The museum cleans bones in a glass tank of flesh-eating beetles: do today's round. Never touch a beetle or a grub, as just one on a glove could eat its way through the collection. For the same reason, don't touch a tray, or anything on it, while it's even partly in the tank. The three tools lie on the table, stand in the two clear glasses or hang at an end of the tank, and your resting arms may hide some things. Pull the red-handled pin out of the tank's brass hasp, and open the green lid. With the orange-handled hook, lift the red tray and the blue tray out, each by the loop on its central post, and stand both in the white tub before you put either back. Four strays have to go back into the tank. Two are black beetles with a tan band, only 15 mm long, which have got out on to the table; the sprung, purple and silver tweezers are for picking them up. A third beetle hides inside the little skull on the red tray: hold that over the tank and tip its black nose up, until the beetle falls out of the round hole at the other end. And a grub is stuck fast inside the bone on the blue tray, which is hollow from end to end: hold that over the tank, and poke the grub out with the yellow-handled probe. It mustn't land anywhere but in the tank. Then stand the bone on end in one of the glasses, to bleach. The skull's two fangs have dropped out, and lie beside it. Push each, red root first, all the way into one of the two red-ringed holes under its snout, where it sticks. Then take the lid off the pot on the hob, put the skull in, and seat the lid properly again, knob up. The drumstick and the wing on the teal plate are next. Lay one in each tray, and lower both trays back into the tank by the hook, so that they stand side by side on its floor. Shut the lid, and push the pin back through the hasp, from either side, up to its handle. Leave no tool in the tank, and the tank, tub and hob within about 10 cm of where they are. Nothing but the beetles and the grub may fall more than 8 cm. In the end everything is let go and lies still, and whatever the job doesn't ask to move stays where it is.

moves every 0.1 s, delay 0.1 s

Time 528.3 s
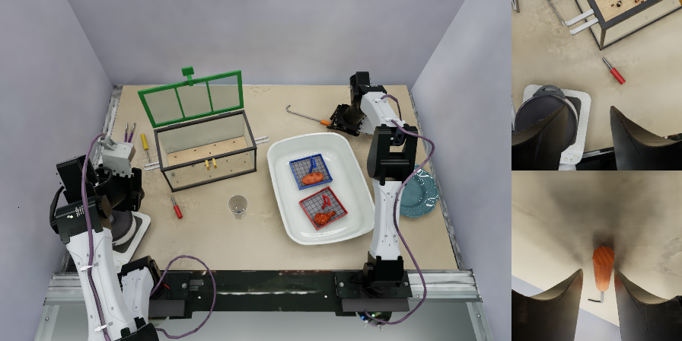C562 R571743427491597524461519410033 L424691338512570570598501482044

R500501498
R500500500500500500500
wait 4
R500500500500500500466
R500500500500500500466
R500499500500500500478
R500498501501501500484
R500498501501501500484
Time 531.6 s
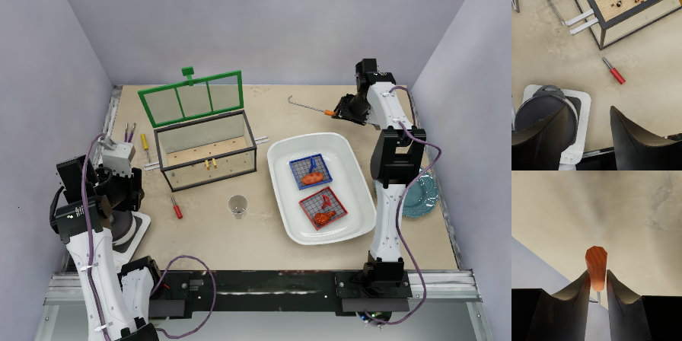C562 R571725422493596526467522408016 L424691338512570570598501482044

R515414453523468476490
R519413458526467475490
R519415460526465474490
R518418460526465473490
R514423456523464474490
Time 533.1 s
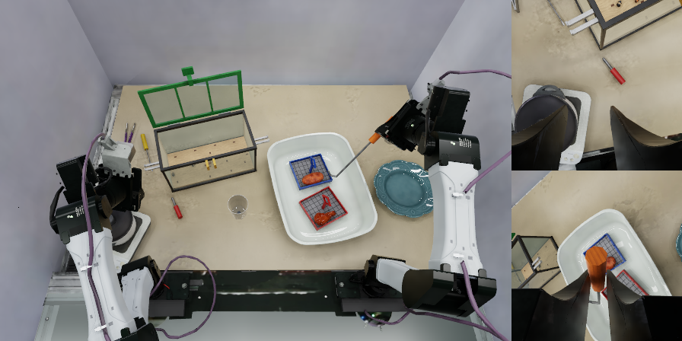C562 R581670370488562578584547475016 L424691338512570570598501482044

R503475488530459473490
R500478485529459474490
R498481483527459475490
R495482484525462477490
R494483486523465480490
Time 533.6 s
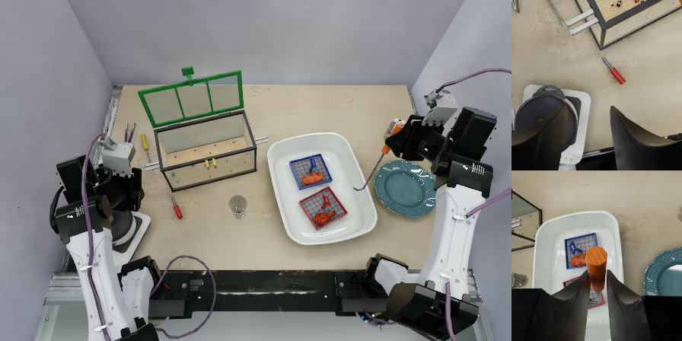C562 R585669363470548582595525520016 L424691338512570570598501482044

R493480489520472484490
R494476492518478487490
R494477495514484491490
R494478497511489494490
R496484500509493495490
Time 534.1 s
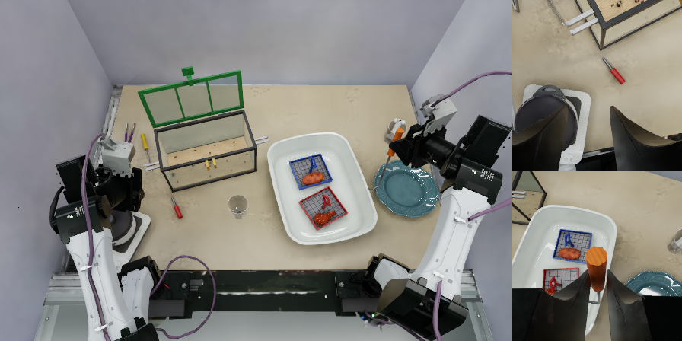C562 R585667360456541580589507546016 L424691338512570570598501482044

R497490501507495496490
R498491501506496497490
R499491501506497497490
R499489502506497497490
R499488502506497497490
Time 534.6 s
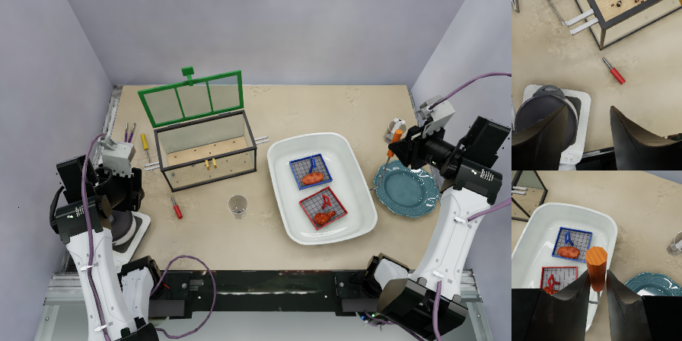C562 R584668359455541579588505547016 L424691338512570570598501482044

R499487502506497497490
R499487502506497497490
R499487502506497497490
R499487502506497497490
R499487502506497497490
R499487502506498498490
R499487502506498498490
R499487502506498498490
R499487502506498498490
R499487502506498498490
R499488502506498498490
R499489502505498498490
R499491501504498499490
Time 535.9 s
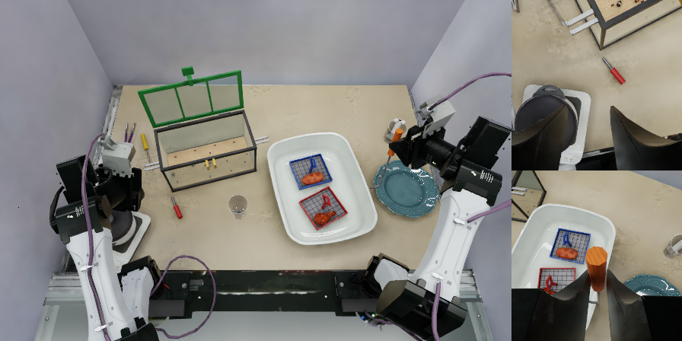C562 R584667360455540580588503548016 L424691338512570570598501482044

R499493501503498499490
R499493501502498499490
R499493501502498499490
R499493501502498499490
R492494503507497501490
R484494504511496504490
R477496507516498505490
R474495510519500507490
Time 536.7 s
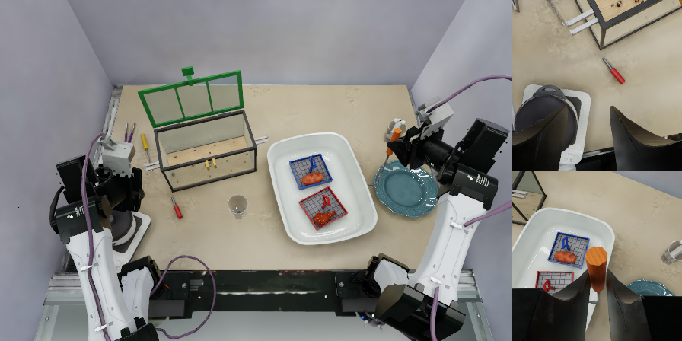C562 R583667360454537581587500549016 L424691338512570570598501482044

R473491514522502507490
R476487518524504508490
R478485520525505509490
R478483521527506510490
R481489521526507510490
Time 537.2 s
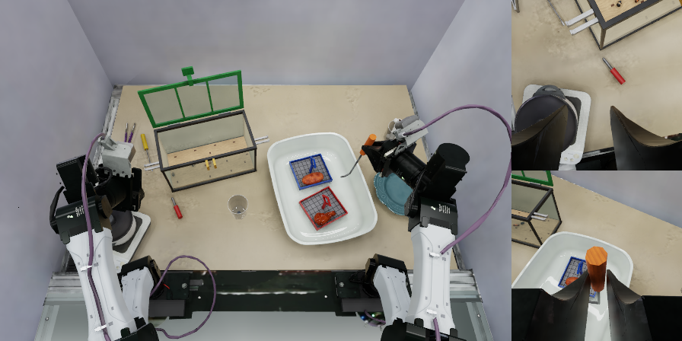C562 R568671361447513584584497554016 L424691338512570570598501482044

R483495521525508510490
R494505518520509509490
R502512515516509507490
R509510512512509505490
R509505509510507503490
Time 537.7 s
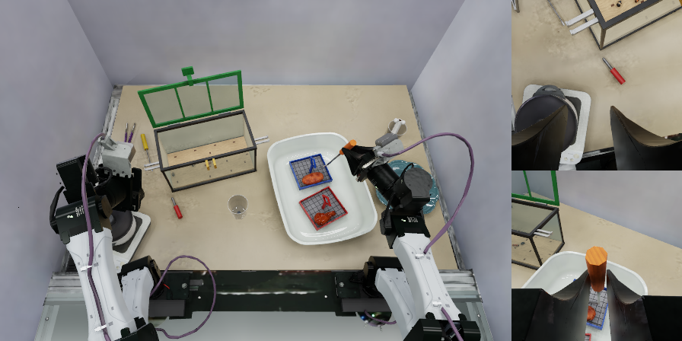C562 R560681365447495585585495553016 L424691338512570570598501482044

R505494504510504502490
R502489501508502502490
R502487501507502502490
R502489501504502502490
R502492502503502501490
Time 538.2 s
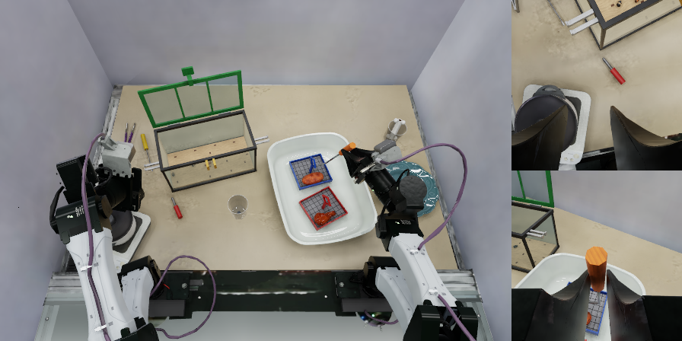C562 R560683366449489585586492551016 L424691338512570570598501482044

R502495502502502501490
R502496502501502501490
R502496502501502501490
R502496502501502501490
R502496502501502501490
R502496502501502501490
R503496502501502501490
R503496502501503501490
R503496502501502501490
R503496502
R503497502
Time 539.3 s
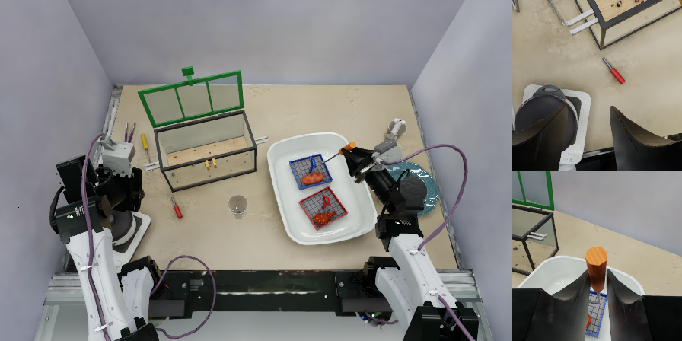C562 R560682365449488585586492551016 L424691338512570570598501482044

R503497502
R503497502
R503497502
R503498502
R503498502
R503498502
R503498502
R503499502
R498501502500504500490
R493503502499507499490
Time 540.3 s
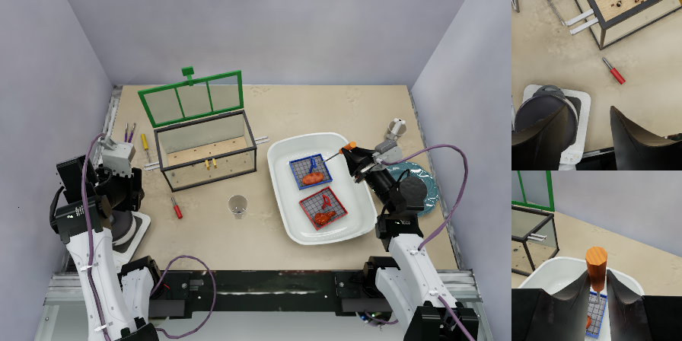C562 R560682365449487585586492550016 L424691338512570570598501482044

R487493501501507499490
R486484500503507499490
R494493500500505499490
R498502500499503500490
R503505501498503499490
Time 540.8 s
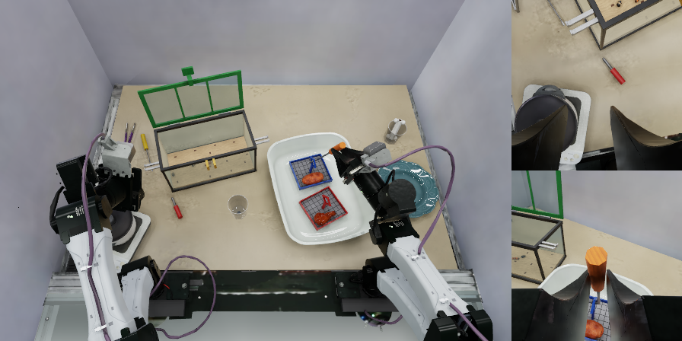C562 R553679364450485585586492550016 L424691338512570570598501482044

R502506501
R502506501
R501506501
R502506501
R502506501
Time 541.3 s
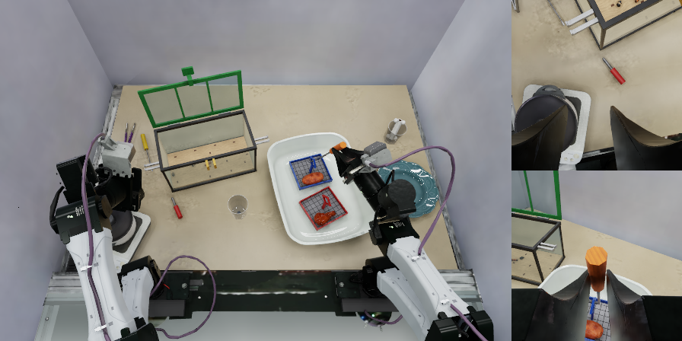C562 R553679364451485586587493549016 L424691338512570570598501482044

R502506501
R502506501
R502506501
R501506501
R501506501
R501505501
R501505500
R501504500
R501504500
R501504501
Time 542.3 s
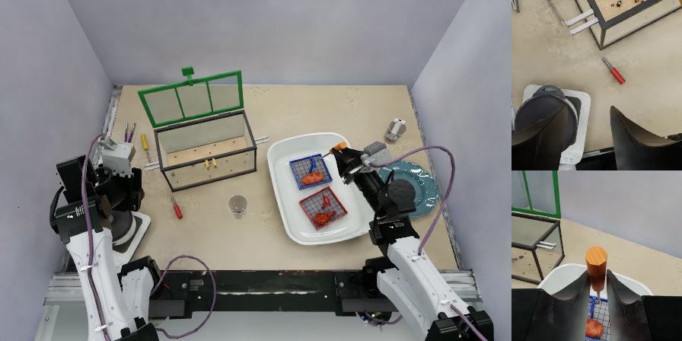C562 R553680364451485586587493548016 L424691338512570570598501482044

R501504501
R501504501
R501504501
R501504501
R501504501
R501504501
R501503501
R501502500
hold
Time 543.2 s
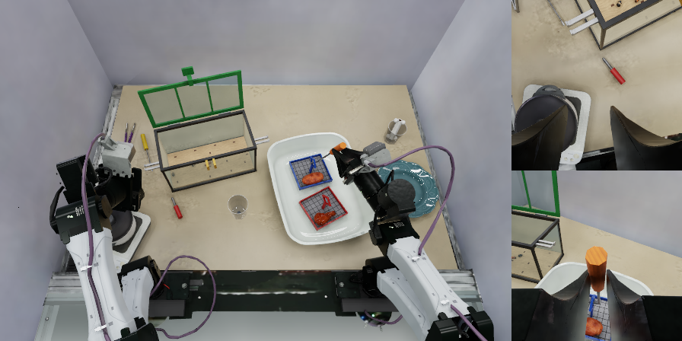C562 R554680364451486586587493548016 L424691338512570570598501482044

hold
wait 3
R502475498506500501490
R504449495512500502490
R505439494514500502490
R503434494515499502490
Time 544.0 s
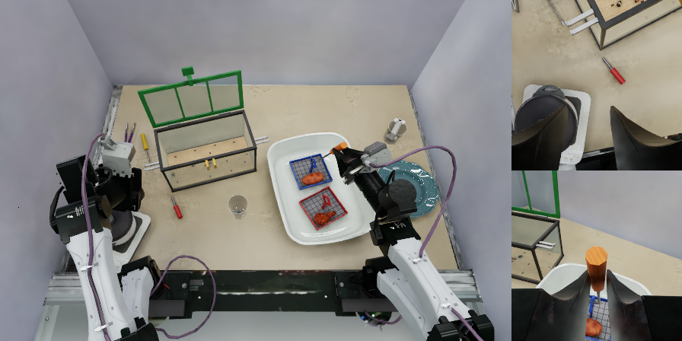C562 R554677363452485586587492548016 L424691338512570570598501482044

R502441494512499502490
R500448494509498501490
R500443494506498501490
R500436495505498500490
R500427493504498501490
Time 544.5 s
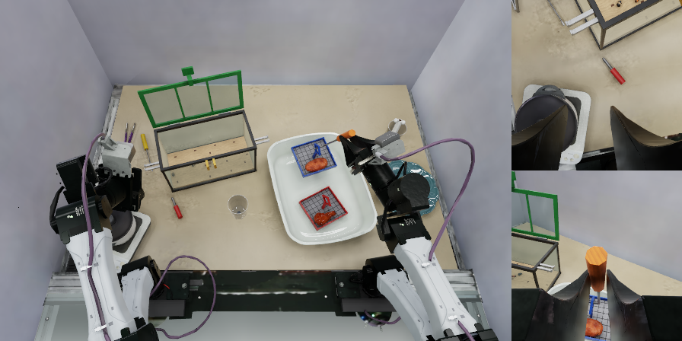C562 R555662363452479585588489546016 L424691338512570570598501482044

R500424492504499501490
R495428496504500500490
R489434503
R478440513502501501490
R470442521501501502490
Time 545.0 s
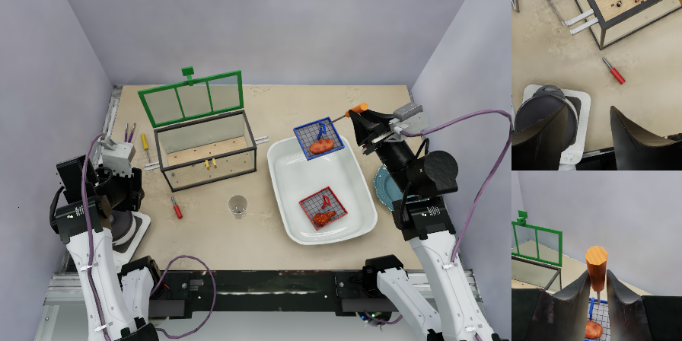C562 R553636362451475584587487547016 L424691338512570570598501482044

R463443523502502504490
R461442523503504505490
R457448518503505506490
R456451512504506506490
R454456505505506508490
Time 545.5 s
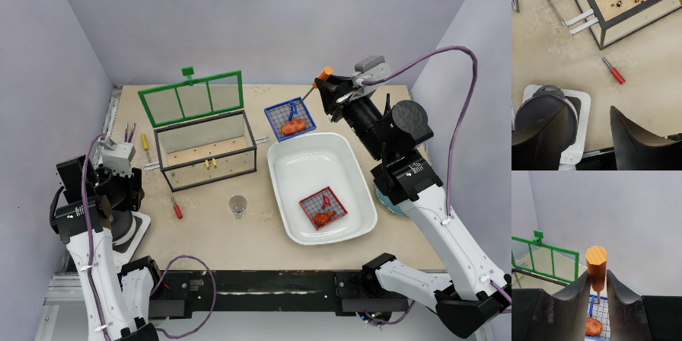C562 R532623372448480583585490551016 L424691338512570570598501482044

R453461502505506509490
R451469500505506509490
R450470500505506510490
R450469499505505510490
R449467498506505511490
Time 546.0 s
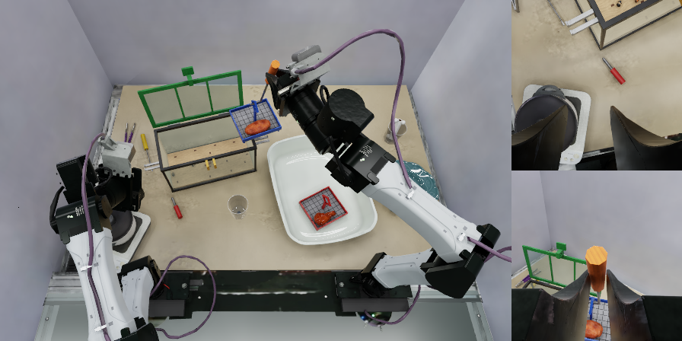C562 R506622372448484584586491551016 L424691338512570570598501482044

R449465497506504512490
R448465496506504512490
R446470496504503510490
R444474496503503508490
R444477495503502507490
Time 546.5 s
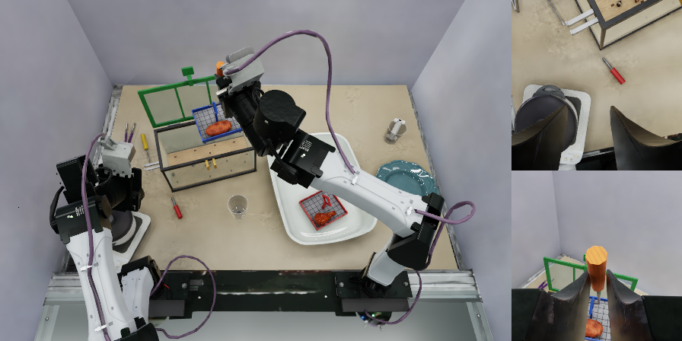C562 R480622372450483585587492549016 L424691338512570570598501482044

R444481495502502506490
R453485495502501505490
R461488496501501504490
R485485494502501506490
R504477491503500509490
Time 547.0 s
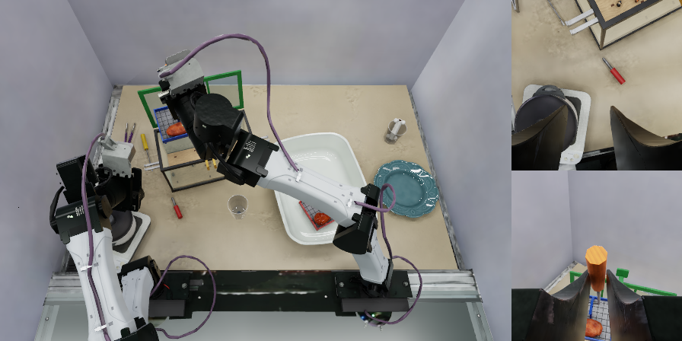C562 R457622371452482586588494548016 L424691338512570570598501482044

R514475491504500509490
R515470492504500510490
R502489495501498505490
R488513499498497500490
R488512498498496500490
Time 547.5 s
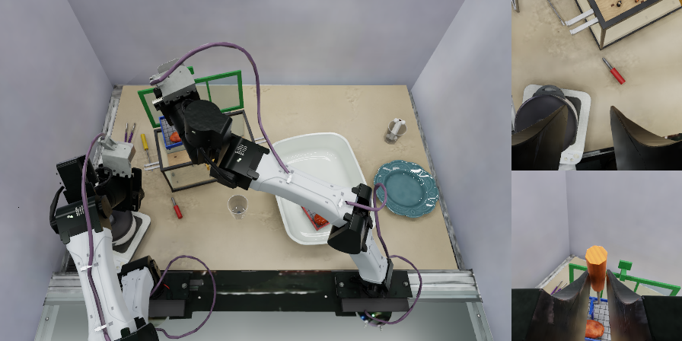C562 R456628371453486587588491546016 L424691338512570570598501482044

R488510498499496501490
R490506498499496502490
R492499497500497503490
R494493496500497505490
R495492496501497505490
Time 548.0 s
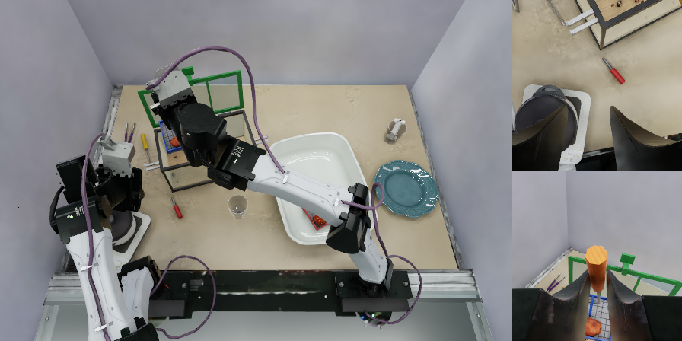C562 R454633372453490588588488546016 L424691338512570570598501482044

R495491496501497505490
R496489495501497506490
R496489495501497506490
R496489495501497506490
R496489496501497506490
R495489495501497506490
R496489496501497506490
R496489496501497506490
R496489497501497505490
R496489497501497505490
R497489497501497505490
R504476491503499511490
R512462484506501517490
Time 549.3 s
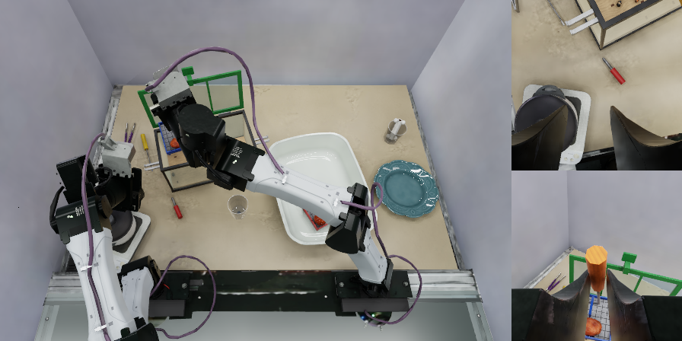C562 R454633372452490587588488546016 L424691338512570570598501482044

R512475485506502515490
R513484486506503513490
R515491491506503512490
R515496496506503512490
R513501497506502512490
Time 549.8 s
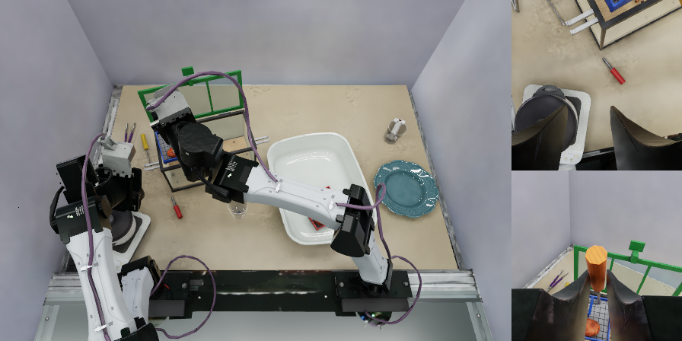C562 R452642369454489588589489545016 L424691338512570570598501482044

R511502497506501512490
R505516498505500510490
R498528500504500508490
R498525500504500509490
R498523500504499509490
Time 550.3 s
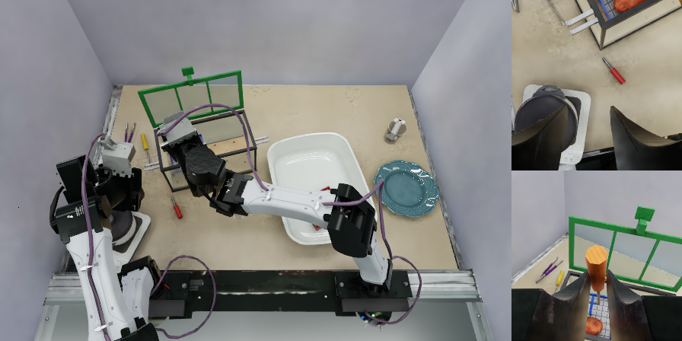C562 R453661369456489589589488543016 L424691338512570570598501482044

R498517500504499508490
R499510499503499507490
R498506500503499506490
R498509500502499504490
R498514504502499502490
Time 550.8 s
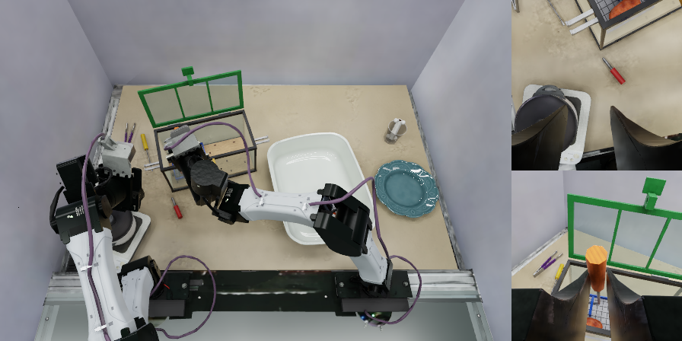C562 R453672369456488589590489543016 L424691338512570570598501482044

R497521507501498499490
R496518507500498501490
R497514507500498503490
R496513506500498503490
R496517506500498502490
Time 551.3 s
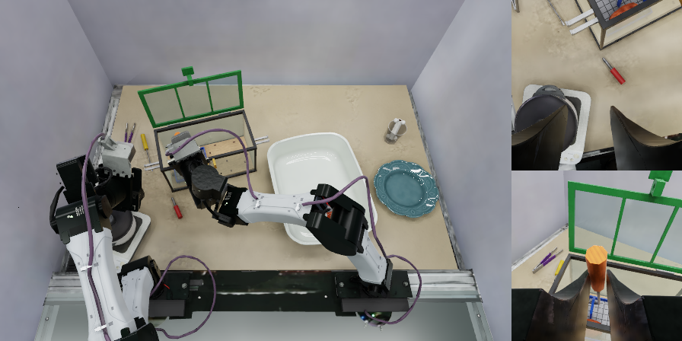C562 R452677369456488589590489543016 L424691338512570570598501482044

R497515506
R498512506
R499503503500499502490
R500497500500500504490
R500497501499500503490
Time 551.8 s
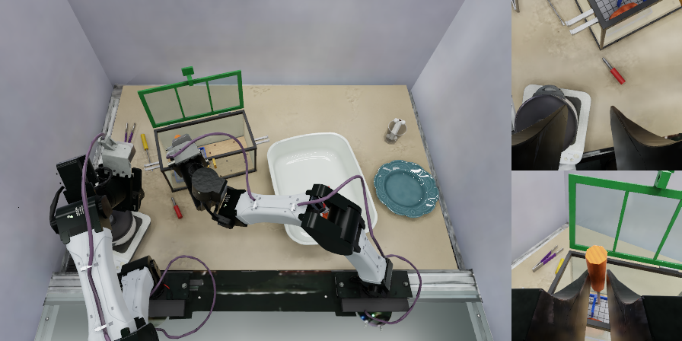C562 R452680370456488589590489543016 L424691338512570570598501482044

R501498502499500503490
R501498503
R501498503
R501498503
R501498503
R501498503
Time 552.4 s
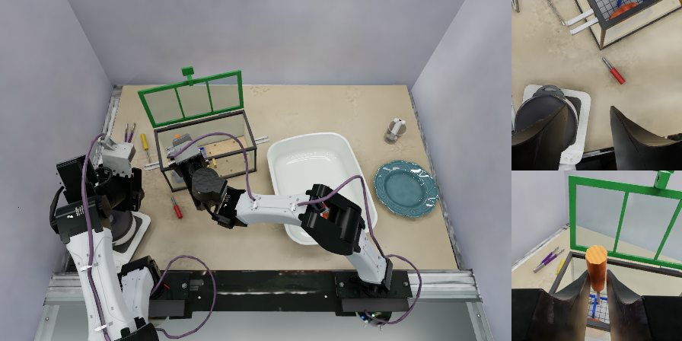C562 R452680370456487589590490543016 L424691338512570570598501482044

R501498503
R501498502
R501498501
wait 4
R511486503502499503490
R521474506503499505490
R528474507503499505490
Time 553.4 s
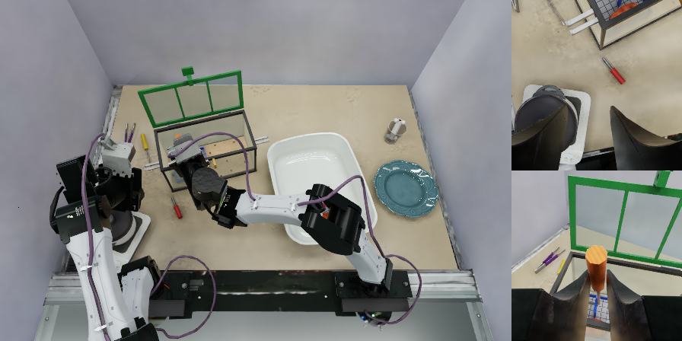C562 R452680370456488589590491543016 L424691338512570570598501482044

R530471507504499505490
R526475505504498505490
R520484501503497503490
R507501498501497500490
R498513496499498498490
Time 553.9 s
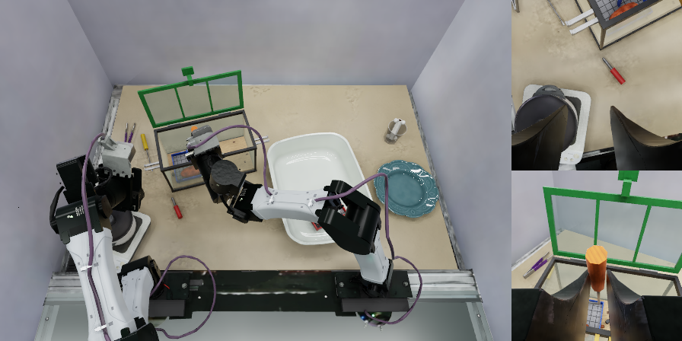C562 R462676373458486590591493542016 L424691338512570570598501482044

R494510495
R495508496
R496508498
R496508498
R496508498
R496508498
R496508498
R496508498
R496507498
